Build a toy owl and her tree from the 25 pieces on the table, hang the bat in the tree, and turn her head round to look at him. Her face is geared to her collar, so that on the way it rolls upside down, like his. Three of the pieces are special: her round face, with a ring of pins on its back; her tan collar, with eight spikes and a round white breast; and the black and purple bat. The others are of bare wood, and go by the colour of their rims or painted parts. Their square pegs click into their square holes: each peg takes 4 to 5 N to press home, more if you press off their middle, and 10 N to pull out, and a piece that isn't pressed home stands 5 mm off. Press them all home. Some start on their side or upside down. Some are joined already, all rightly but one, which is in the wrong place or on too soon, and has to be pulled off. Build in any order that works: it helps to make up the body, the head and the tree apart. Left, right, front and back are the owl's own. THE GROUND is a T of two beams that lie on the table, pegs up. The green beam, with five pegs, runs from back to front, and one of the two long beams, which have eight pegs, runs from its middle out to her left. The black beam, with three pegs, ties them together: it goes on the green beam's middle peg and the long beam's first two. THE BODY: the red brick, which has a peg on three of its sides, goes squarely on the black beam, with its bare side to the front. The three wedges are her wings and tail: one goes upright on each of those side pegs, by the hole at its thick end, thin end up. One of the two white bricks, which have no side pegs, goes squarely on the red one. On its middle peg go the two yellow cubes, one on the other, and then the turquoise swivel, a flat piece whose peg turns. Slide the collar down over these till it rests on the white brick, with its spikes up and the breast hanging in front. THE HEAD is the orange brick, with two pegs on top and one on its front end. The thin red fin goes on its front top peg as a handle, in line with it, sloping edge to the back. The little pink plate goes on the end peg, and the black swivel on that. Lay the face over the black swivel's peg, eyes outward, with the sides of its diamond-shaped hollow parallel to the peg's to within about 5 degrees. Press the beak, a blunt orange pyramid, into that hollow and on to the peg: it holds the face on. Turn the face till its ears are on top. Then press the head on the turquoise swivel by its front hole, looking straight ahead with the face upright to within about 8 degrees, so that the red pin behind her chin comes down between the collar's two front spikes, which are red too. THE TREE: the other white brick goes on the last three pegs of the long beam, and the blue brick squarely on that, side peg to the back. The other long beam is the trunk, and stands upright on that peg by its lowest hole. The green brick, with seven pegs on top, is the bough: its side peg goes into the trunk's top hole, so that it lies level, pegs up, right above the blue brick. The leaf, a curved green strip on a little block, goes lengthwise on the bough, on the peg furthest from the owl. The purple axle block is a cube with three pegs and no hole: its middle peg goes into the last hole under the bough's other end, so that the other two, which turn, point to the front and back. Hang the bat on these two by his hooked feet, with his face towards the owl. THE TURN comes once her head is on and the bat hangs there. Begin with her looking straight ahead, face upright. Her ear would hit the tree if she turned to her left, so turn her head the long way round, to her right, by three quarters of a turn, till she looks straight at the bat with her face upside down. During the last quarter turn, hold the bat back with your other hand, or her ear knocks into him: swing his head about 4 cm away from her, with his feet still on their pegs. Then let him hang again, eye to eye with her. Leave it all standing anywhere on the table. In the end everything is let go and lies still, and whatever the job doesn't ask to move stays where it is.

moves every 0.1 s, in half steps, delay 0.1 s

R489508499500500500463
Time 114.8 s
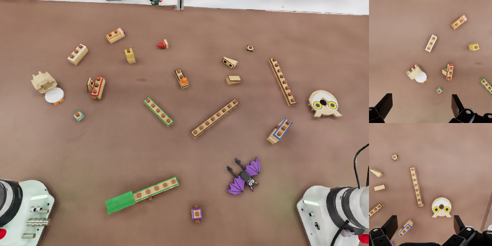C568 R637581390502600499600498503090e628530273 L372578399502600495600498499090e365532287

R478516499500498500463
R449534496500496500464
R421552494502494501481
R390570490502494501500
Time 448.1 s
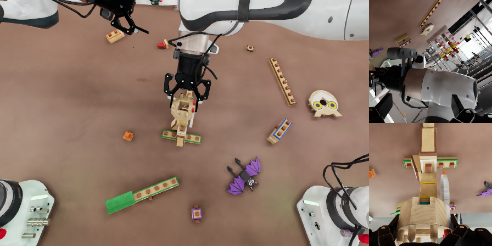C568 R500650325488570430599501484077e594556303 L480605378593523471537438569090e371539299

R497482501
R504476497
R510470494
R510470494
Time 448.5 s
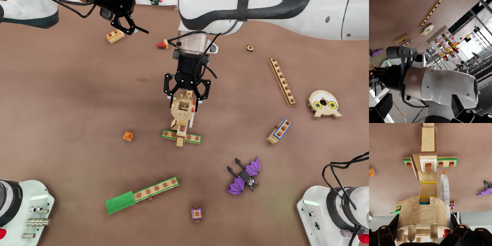C568 R500650325488570429599500484077e594557304 L480605378593523471537438569090e371539299

R508470493
R507472494
R505476494
R504482495
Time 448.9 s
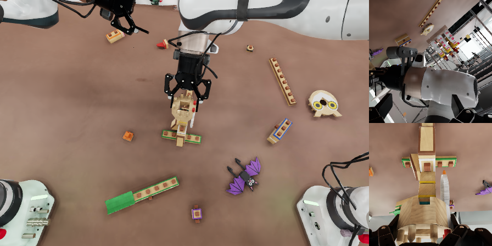C568 R500649324489569429599500485077e594557304 L480605378593523471537438569090e371539299

R504490497
R504498497
R504504497
R503506495
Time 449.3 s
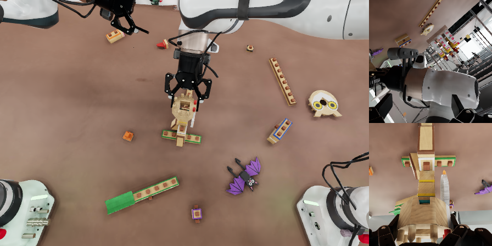C568 R501649325489569429599500485077e594556304 L480605378593523471537438569090e371539299

R501506494
R501504494
R498504495
R497502496
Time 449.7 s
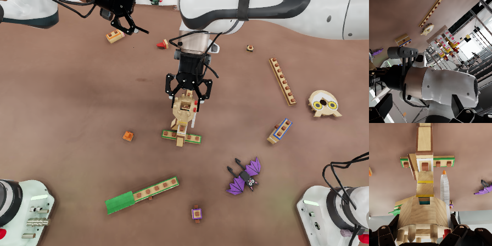C568 R501649324490569429599499485077e594556304 L480605378593523471537438569090e371539299

R497502496
R497502496
R497502496
R496500498
R496498498
R496496498
R496496498
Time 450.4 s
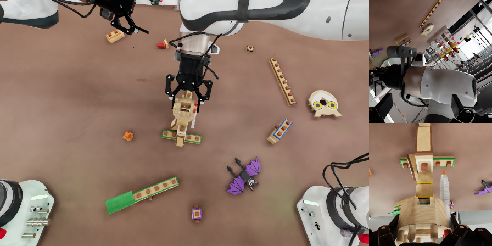C568 R501650324489569429599499484077e594556304 L480605378593523471537438569090e371539299

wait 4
R503498499
hold
R503500499
R503502499
R503506499
R502510501
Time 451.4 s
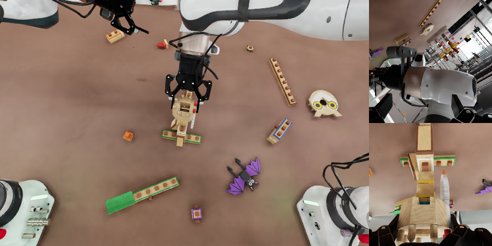C568 R501650324489569428599499484077e594556304 L480605378593523471537438569090e371539299

R502512501
R504514502
R503516504
R505516504
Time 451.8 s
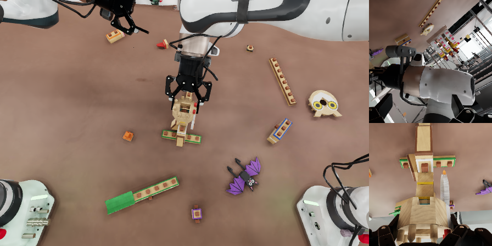C568 R501651324488569429599499483077e594556304 L480605378593523471537438569090e371539299

R505516504
R505516504
R505514503
R505514503
R505514503
R505514503
R505514503
R505514503
R499508502502496501490
R496504500504496500490
R493504501
R493504501
R492502503
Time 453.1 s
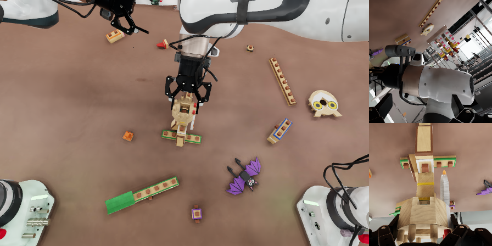C568 R501651323488569429599499483077e594556304 L480605378593523471537438569090e371539299

R494500504
R495500506504498502490
R494500508505500503490
R498500510
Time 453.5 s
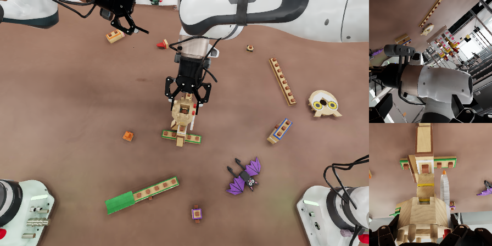C568 R500652323488569429598499482077e594556304 L480605378593523471537438569090e371539299

R499498511506498501490
R502494510504496500490
R506494510504492500490
R507494508503492499490
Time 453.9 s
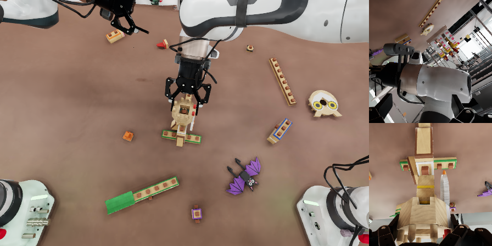C568 R501653323488570429598499482077e594556304 L480605378593523471537438569090e371539299

R508494506504492497490
R508494502504494497490
R509494500501496498490
R505494498
R504494497
R501492498502494501490
R498492499502492501490
R497492501502492501490
R498494504504494502490
R500494504504494500490
R500496504503494499490
R500496504503494499490
R500494504503494499490
R500496504503494499490
R500494504503494499490
R500494504503494499490
R500494504
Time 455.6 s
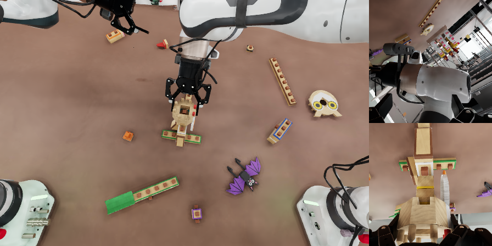C568 R501654323489570430598499483077e594556304 L480605378593523471537438569090e371539299

R502494505
R502496505
R500496504
hold
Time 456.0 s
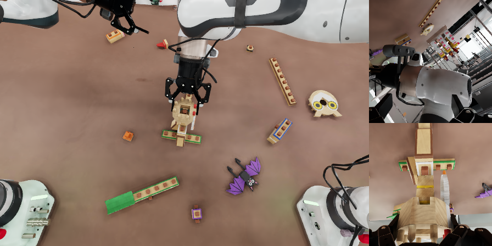C568 R501653323490571430599498485077e593556303 L480605378593523471537438569090e371539299

hold
hold
hold
hold
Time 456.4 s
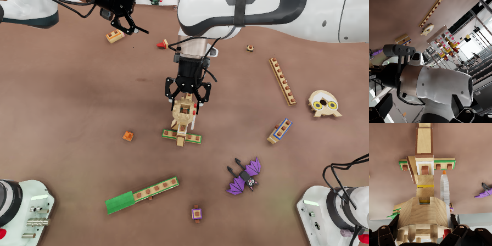C568 R501653324491570430599498485077e593557304 L480605378593523471537438569090e371539299

hold
R499506502
R501512503499502502490
R501524503
R501536503
R499544502
R499550502
R499550502
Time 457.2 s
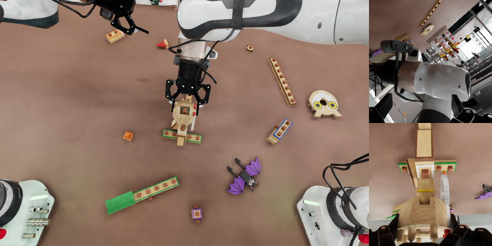C568 R501656324490570429599499485077e592558305 L480605378593523471537438569090e371539299

R499554502
R499564502
R499572502
R499576502
R499582502
R500584500
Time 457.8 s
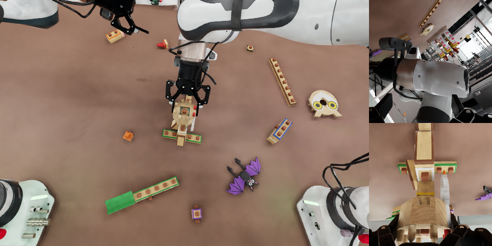C568 R501658324490569429599499485077e592559306 L480605378593523471537438569090e371539299

R501572498
R501548498
R499530497
R499518497
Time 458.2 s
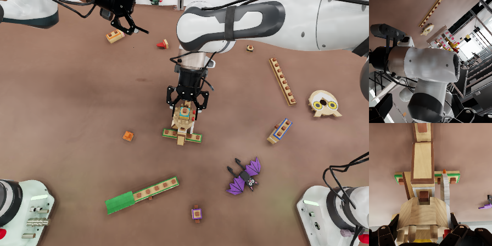C568 R501667324490569428599499485077e591563308 L480605378593523471537438569090e371539299

R499518497
R499518497
R499516497
R499512497
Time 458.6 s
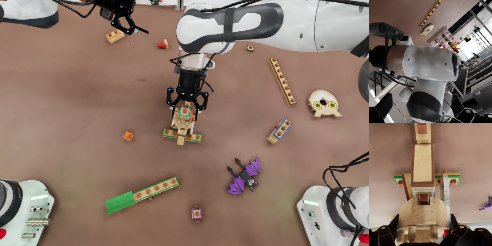C568 R501668324490569428599499485077e590564308 L480605378593523471537438569090e371539299

R499510497
R499508497
R500506496
R500504496
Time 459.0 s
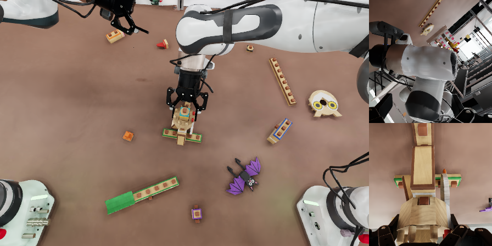C568 R501669324490569429599499485077e590564308 L480605378593523471537438569090e371539299

R500504496
R500504496
R502504496
R502502496
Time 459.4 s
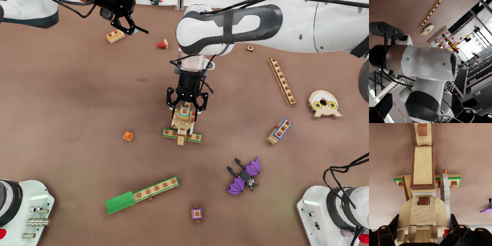C568 R501669324489570429599499484077e590563308 L480605378593523471537438569090e371539299

R502502496
R502502496
R502502496
R502502496500500500514
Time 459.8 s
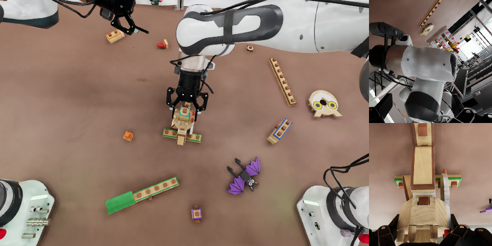C568 R501670324489570430599499484077e590563308 L480605378593523471537438569090e371539299

R502502496500500500513
R502502496500500500513
R502502496500500500509
R502494496
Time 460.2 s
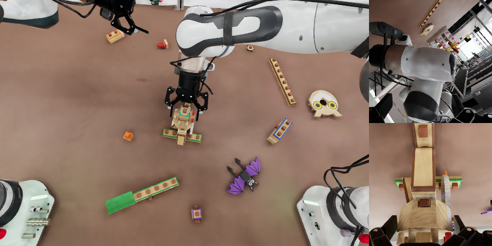C568 R501671324489571430599499484090e590563308 L480605378593523471537438569090e371539299

R502490501
R501490503
R502490501
R502490501
R500492500
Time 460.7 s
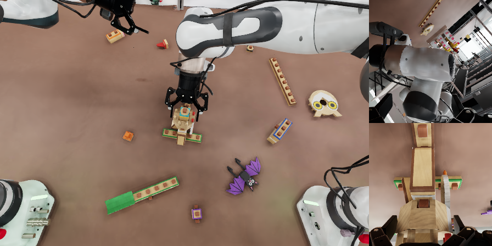C568 R501671324489571430599499484090e590563307 L480605378593523471537438569090e371539299

R501494498
R503492504
R503488508
R503478521
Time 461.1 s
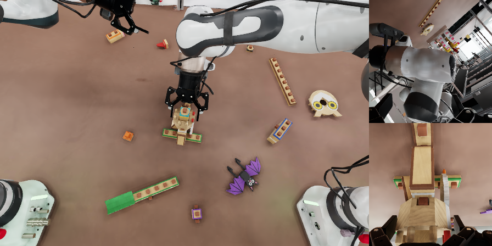C568 R501670324490571430599499484090e591562307 L480605378593523471537438569090e371539299

R502466534
R502454547
R503446559
R511444561
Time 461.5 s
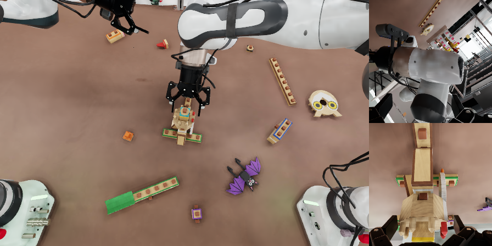C568 R502665328489570430599499485090e591562308 L480605378593523471537438569090e371539299

R521448559501502498500
R549458547504506495500
R574466535508510493500
R614474516512516488500
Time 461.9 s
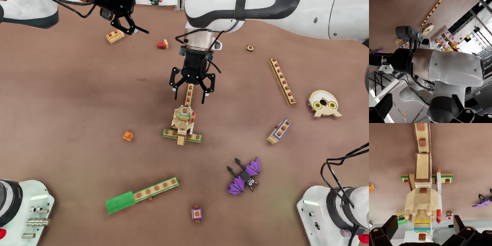C568 R506657336488571430599500483090e594560308 L480605378593523471536438569090e371539299

R647478498515520487500
R668482486519522487463
R677486477521524488463
R677488471523526489464
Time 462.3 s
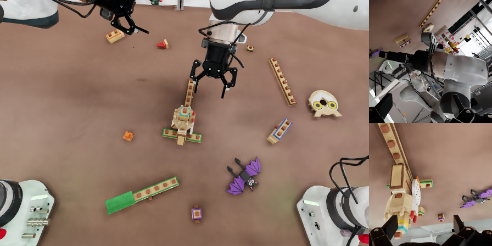C568 R525653339487575435597496475080e603549301 L480605378593523471536438569090e371539299

R673490466522528491482
R666502468521528492500
R662514470522530495500
R657532472522530495500
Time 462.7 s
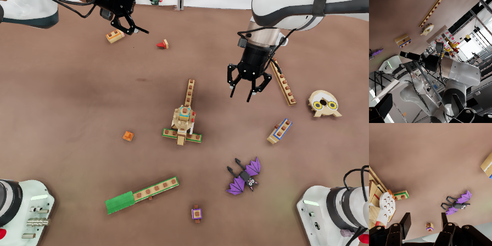C568 R551651337485582445593492463053e613536285 L480605378593523471536438569090e371539299

R653544475521530497500
R651554476520528496500
R649558480520528496500
R648558481521528497500
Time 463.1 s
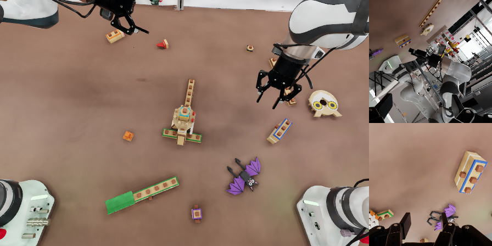C568 R576657334480587455586493450053e620530272 L480605378593523471536438569090e371539299

R649558484521528497500
R635556486520526496500
R620554486517522497500
R585550489512516497500
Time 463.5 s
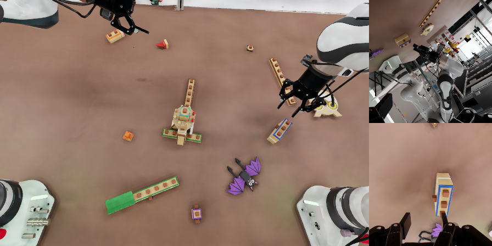C568 R597666332475590465578497438053e624528265 L480605378593523471536438569090e371539299

R559546492511510496500
R528536498508506497500
R510528502505502498500
R500520504
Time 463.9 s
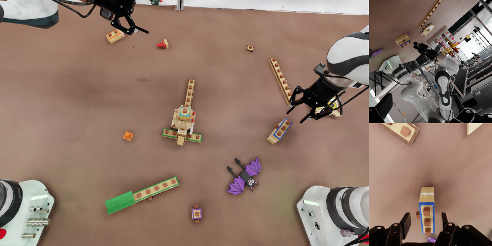C568 R607673330474592469574498433053e626528264 L480605378593523471536438569090e371539299

R498516508
R498514510
R497514512
R495512511
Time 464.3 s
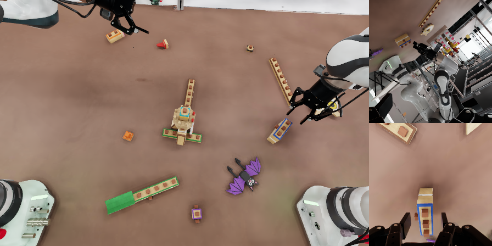C568 R607673329475592470574498433053e626528264 L480605378593523471536438569090e371539299

R495512511
R496512509
R495510506
R494506504
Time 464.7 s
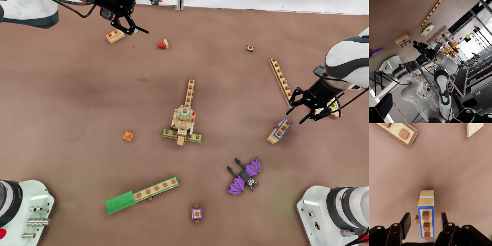C568 R607675330475592471574499433053e626528265 L480605378593523471536438569090e371539299

R496500503
R496496503
R498494504
R500494504
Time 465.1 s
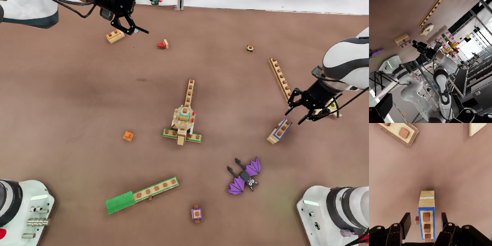C568 R607676330475592471574499433053e625528266 L480605378593523471536438569090e371539299

R500496504
R499496502
hold
hold
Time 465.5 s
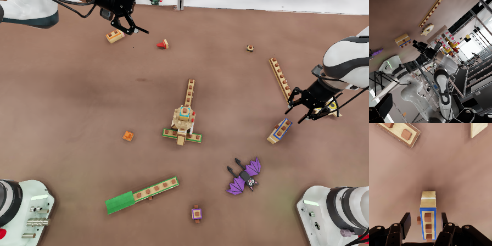C568 R607675331475592471574499433053e625528266 L480605378593523471536438569090e371539299

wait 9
R498512495
R495526491
R493540486
R491552482
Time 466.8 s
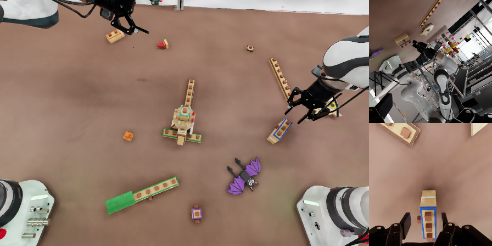C568 R606676330474592471574499433053e625528267 L480605378593523471536438569090e371539299

R491560482
R492560485
R493554486
R496546489
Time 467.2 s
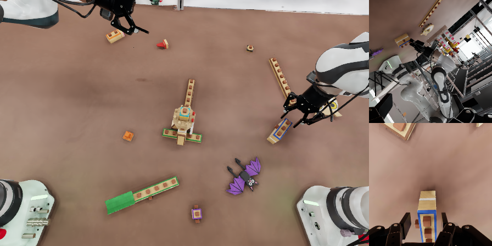C568 R604681328473592470574499432053e625529271 L480605378593523471536438569090e371539299

R497536492
R501528494
R502522496505498498500
R502518496505498498500
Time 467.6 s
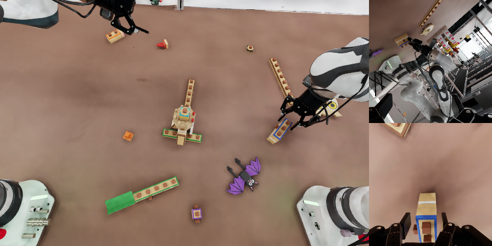C568 R604685327473592470574499432053e624530274 L480605378593523471536438569090e371539299

R502516496
R503514495
R503514495
R503512495
